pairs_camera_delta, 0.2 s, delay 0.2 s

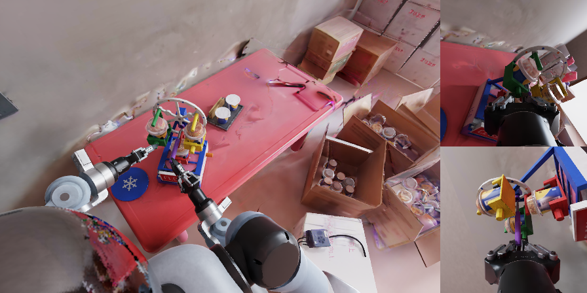R -161 49 784, -59 -81 6, -50 42 76, 15. L -226 0 799, 51 -41 76, 70 -31 -64, 16. Camera 883, 0 -55 -83

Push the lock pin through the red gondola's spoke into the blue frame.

R: position x=+2 y=-7 z=+6 rotation rx=+0.0 ry=+0.2 rz=-0.1 grip=-15 | L: position x=+0 y=+0 z=+0 rotation rx=+0.0 ry=+0.1 rz=+0.1 grip=-16
